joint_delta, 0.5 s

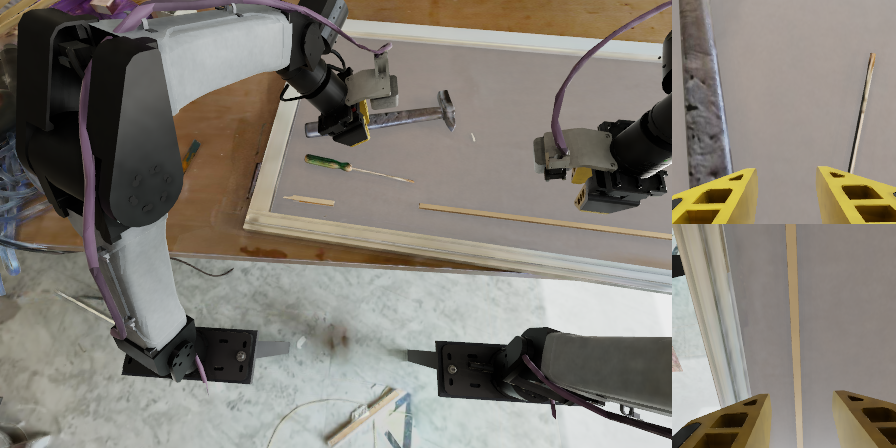R joints -18 89 72 -74 0 -102, 251 -330 127, -1 1 -100, 100 -10 -1, 31. L joints -24 122 94 -45 30 58, 392 -17 73, 2 -57 -82, -100 -5 1, 30. Camera 27 -8 545, 35 6 -93, 5 -100 -4

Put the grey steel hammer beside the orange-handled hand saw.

R500500500500500500501 L469632720447456404501
